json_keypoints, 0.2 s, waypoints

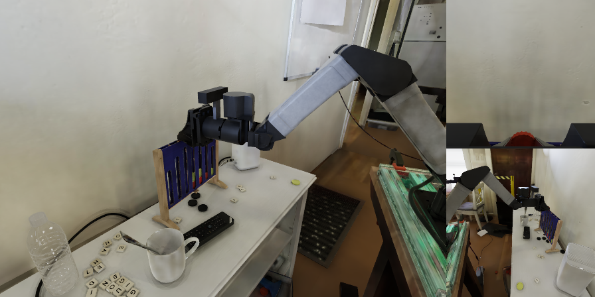R 646 13 256, 98 -22 -2, -22 -98 1, 28. Camera 318 567 504, 32 -85 -41, -94 -35 0
{"arm": {"points": [528.9, 38.9, 258.2, 651.3, 36.4, 256.1, 640.8, -10.7, 256.4]}}

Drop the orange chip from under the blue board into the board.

{"arm": {"points": [530.9, 38.7, 258.3, 652.5, 32.9, 256.5, 643.5, -7.6, 256.5]}}
